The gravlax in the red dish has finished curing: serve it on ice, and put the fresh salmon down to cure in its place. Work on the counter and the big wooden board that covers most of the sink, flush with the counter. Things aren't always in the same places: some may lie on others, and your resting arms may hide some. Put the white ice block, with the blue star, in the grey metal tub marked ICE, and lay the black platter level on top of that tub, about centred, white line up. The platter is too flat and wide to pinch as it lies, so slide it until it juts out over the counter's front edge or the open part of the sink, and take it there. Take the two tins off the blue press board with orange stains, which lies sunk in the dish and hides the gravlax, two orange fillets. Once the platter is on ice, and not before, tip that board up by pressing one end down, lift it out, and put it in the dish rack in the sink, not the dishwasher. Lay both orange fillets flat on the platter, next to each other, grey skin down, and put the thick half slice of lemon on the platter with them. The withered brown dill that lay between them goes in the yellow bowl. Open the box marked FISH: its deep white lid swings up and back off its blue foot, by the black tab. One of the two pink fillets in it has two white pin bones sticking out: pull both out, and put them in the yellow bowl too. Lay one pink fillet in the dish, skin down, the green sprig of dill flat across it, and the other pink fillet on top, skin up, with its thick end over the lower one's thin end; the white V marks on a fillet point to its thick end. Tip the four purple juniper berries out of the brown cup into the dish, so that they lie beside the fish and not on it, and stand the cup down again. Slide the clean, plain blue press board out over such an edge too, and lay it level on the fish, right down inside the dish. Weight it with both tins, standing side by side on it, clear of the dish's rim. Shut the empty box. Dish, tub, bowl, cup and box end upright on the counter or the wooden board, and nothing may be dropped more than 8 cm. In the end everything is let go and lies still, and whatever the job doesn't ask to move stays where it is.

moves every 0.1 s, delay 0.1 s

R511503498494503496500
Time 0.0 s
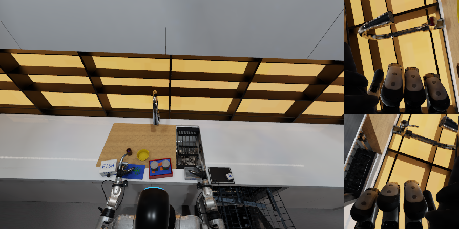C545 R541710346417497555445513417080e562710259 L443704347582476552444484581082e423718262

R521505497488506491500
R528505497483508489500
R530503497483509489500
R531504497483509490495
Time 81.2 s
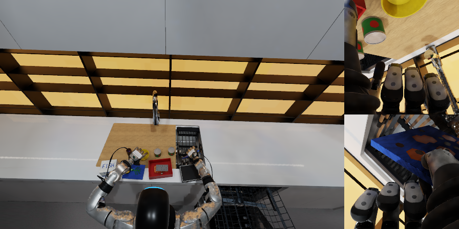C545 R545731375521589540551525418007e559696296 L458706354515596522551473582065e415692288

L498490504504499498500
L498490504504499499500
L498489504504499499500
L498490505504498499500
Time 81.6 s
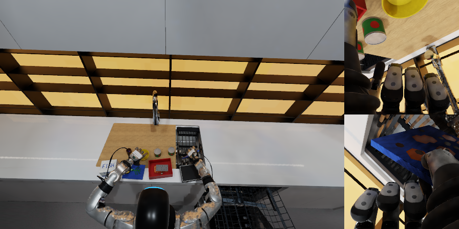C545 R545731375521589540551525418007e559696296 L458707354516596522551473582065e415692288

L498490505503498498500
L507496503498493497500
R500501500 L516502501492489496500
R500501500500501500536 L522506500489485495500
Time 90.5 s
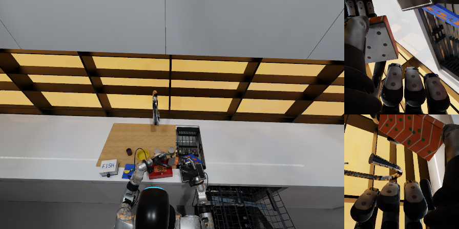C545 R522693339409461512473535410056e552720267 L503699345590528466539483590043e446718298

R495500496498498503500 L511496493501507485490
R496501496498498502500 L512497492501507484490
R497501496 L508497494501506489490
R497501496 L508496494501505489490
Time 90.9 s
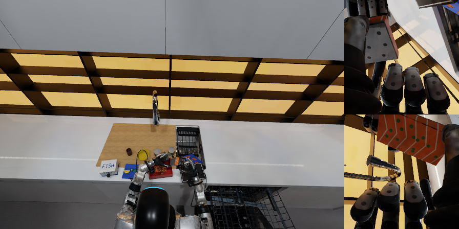C545 R521693339409459512473534410056e551721267 L506698344591515463540475588043e449721297

R497501496 L509496493500506488490
R497501496 L511495492500506486490
R497501496 L509496493500506487490
R497501496 L506496493501505491490
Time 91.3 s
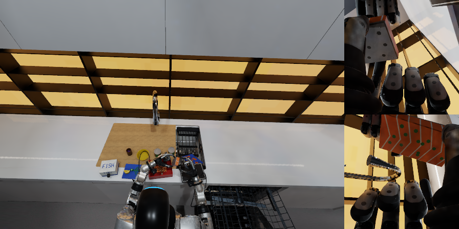C545 R521693339409459512473534410056e551721267 L509698344591504459540469586043e452722296

R497500497 L504497494500503495490
R498500498 L503497494500503496490
L503497494500503497490
L503497494500503497490
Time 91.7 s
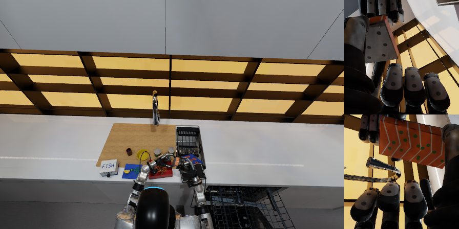C545 R521693338410459512473533410056e551721266 L509698344591502458540468586043e453722296

L503496494499503497490
L503497494499503497490
L503497494499503497490
L503497494499503497490
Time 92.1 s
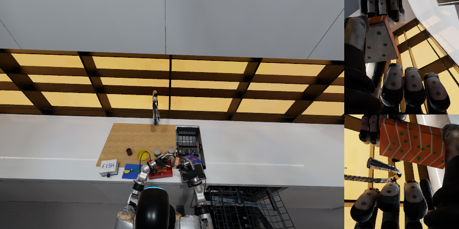C545 R520693338410458511473533409056e551721266 L509698344591502458540467586043e453722296

L503497494499503497490
L503497494500503497490
L503497494500503498490
L503497494500503498490
L504496494499503498490
L504496493499503497490
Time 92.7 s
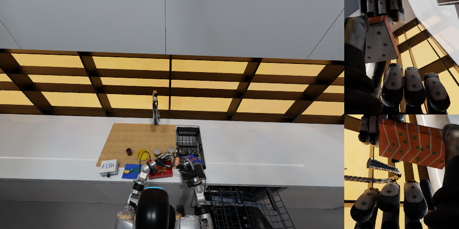C545 R520693338410458511474533409056e551721266 L509698344591502458540467586043e453722296

L504496493500503497490
L503495493501503497490
L503496493500503498490
L503496494500503498490
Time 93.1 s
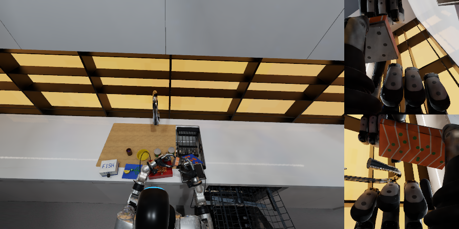C545 R520693338410458511474533409056e551721266 L509698344591501458540468586043e453722296

L504496494500503498490
L504496493500503497490
L503496493500503497490
L503496494500503498490
L503496494500503498490
L503496494500503498490
R494499503498498501500 L504496493500503497490
R490499505495496502500 L504496493500503497490
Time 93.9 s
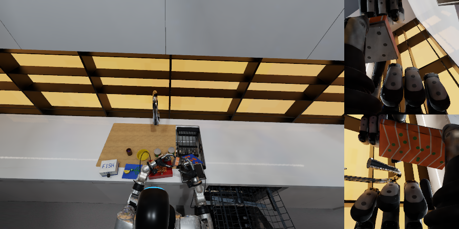C545 R520693338410458511474532409056e551721266 L509698344591501458540468586043e453722296

R487498506494496503500 L503497494500502498490
R490499504495497502500 L503497494
R491497503498498501500 L503498495
R492497502 L503499496
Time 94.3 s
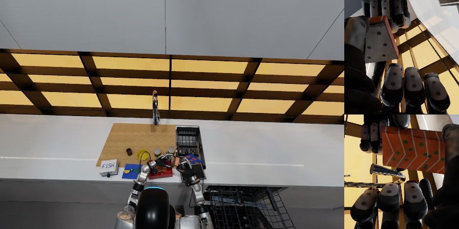C545 R516693339411456510477526406056e551721268 L509697344591501458540467586043e453722296

R492496502 L503499496
R491496501 L503499496
R491496501 L502499496
R494497501 L502499496
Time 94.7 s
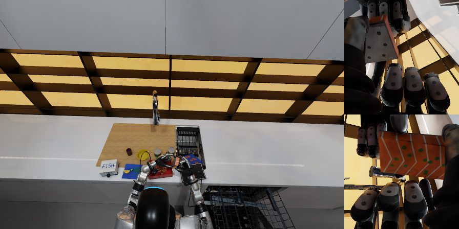C545 R514692340411456510477526406057e551721268 L509697344591501458540467586043e453722295

R496498501 L503499496
R498499501500500500471 L503499496
R498499500500500500471 L502499496
R498499500500500499488 L502499496
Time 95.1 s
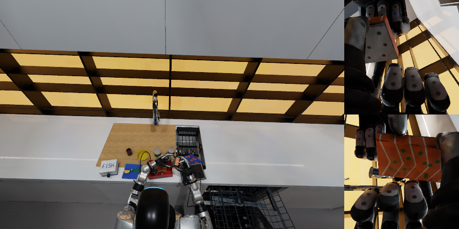C545 R514691340411456510477525406044e550721269 L509697343591501458540467586043e453722295

R498499500501500499489 L502499496
R498499500501500499489 L503499496
L503499496
L503499496
L503499496
L503499496
L503499496
L503499496
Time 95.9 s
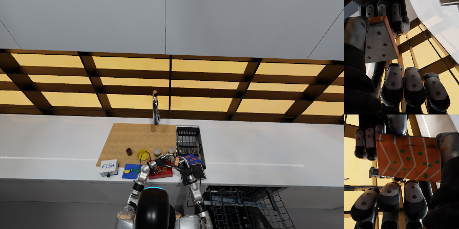C545 R513691340411456510476526406044e550721269 L509697343591501458540467586043e453722295

L502499496
L502499497
L502499497
L503499497500502499522
L503499497500502499522
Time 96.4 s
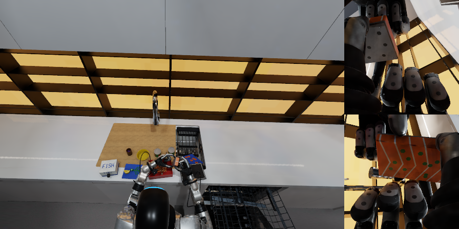C545 R513691340411456510477526406044e550721269 L509697343591500458540467586045e453722295

L503499497500502499512
hold
hold
hold
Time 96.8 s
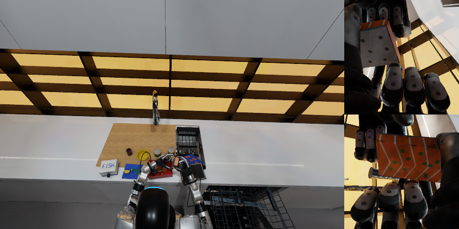C545 R513691340410457510477527406044e550721269 L509697343590500457540467585058e453722295

hold
hold
hold
L490500504
L480500509
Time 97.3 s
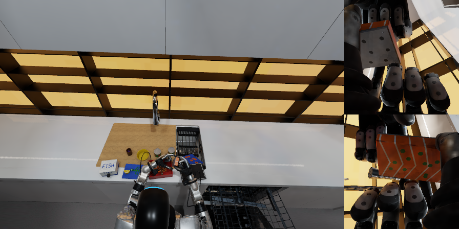C545 R513691340410457510477526406043e550721269 L509697343590499456541467585058e453722296

L472499513
L470499515
R506504499498500492490 L479499510
R511509498497500484490 L489500505
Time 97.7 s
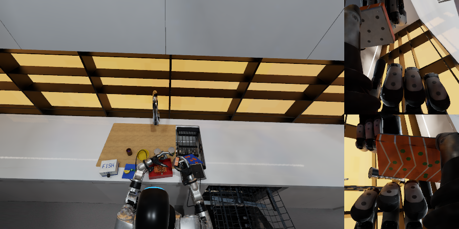C545 R513691340410458510477526406043e551720269 L502697346590499455542467584058e450720297

R515511497497500478490 L496500501
R516510497497500478490 L497500501
R517509498497500478490 L498500501
R517509498497500478490 L498500502
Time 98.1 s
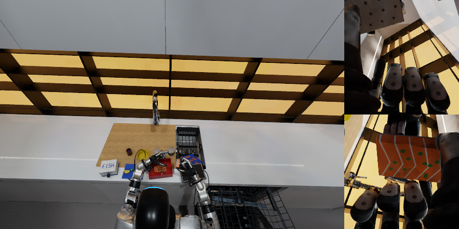C545 R518695339402483510485527405043e558715267 L500697347589499455542466584058e449720298

R517509498497501478490 L497500502
R517510498498501477490 L498500501
R517510498498501476490 L498500501
R518510499498501476490 L498500501
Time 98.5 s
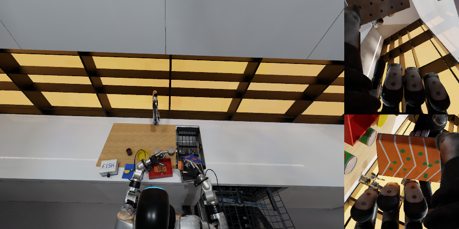C545 R522699338401510509494526404043e565707265 L500697347589499455542467585058e449720298

R519510499497501476490 L498500501
R519509499498501477490 L498500501
R519509500498502476490 L498500501
R519509500498502476490 L498500501
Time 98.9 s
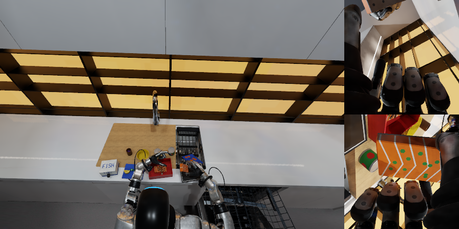C545 R527703337408538506502522402043e569700264 L500697347590499455542466585058e449720298

R520509500498502476490
R520509500498501476490
R520509500498501476490
R520509500498501476490
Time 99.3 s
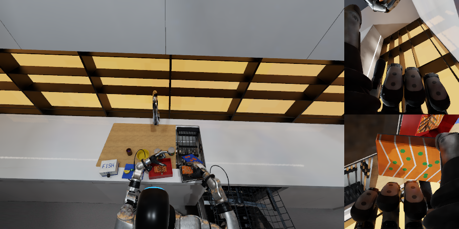C545 R532707336422562503509516402043e571692264 L500697347590499456541466585058e449720298

R521509501499502476490
R521508501499502475490
R521508501499502475490
R521508501499502475490
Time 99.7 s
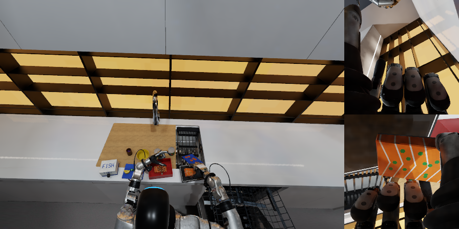C545 R537711334443582499514509401043e572685264 L500697347590499456541466585058e449720298

R520508502499502476490
R519509502498502476490
R515506502499502483490
R512507503500502491490
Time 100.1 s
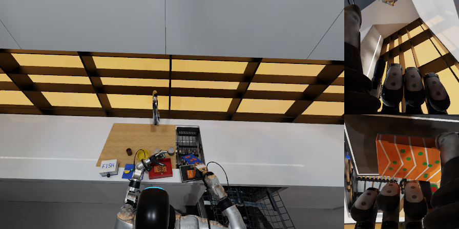C545 R541714334466594496516502401043e572679266 L500697347590499456541466585058e449720298

R509507503501502496490
R509507504502502496490
R508505505502502497490
R508505505502502497490
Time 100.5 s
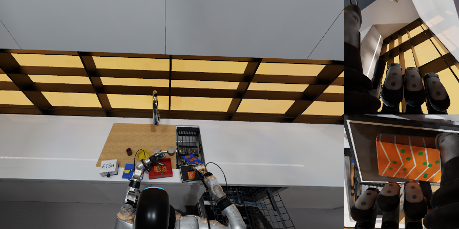C545 R542718333471596495517499401043e572679266 L500697347590499456541466585058e449720298

R508505505502502497490
R509505505502502497490
R509502505503502497490
R509499505503502498490
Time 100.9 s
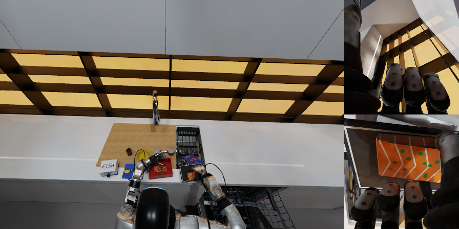C545 R542721333472596494517499401043e572680267 L500697347590499456541466585058e449720298

R508497505503502498490
R507495506503502498490
R507495506503502498490
R507495506503502498490
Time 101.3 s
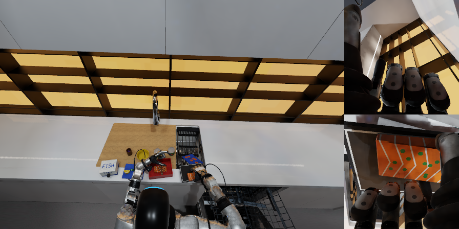C545 R543721333472596494517499401043e572680266 L500697347590499456541466585058e449720298

R507495506503502498490
R508495506502502498490
R508495506502502498490
R507496505502503498490
R507497504502502498490
R507497505502502498490
